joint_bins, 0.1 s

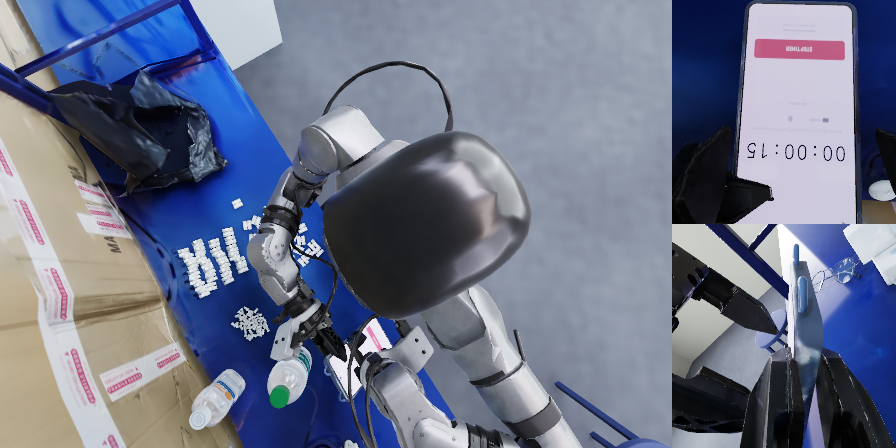R joints -31 -8 28 -13 60 58 22, 172 134 150, -9 99 -14, 72 -3 -69, 10. L joints 23 103 34 -50 10 -37 -69, 134 162 144, 12 -5 -99, 1 100 -5, 80. Camera 101 8 732, -8 -13 -99, -85 53 0

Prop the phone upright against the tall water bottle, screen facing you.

128 128 128 128 128 128 128 0 127 125 132 130 121 127 122 255
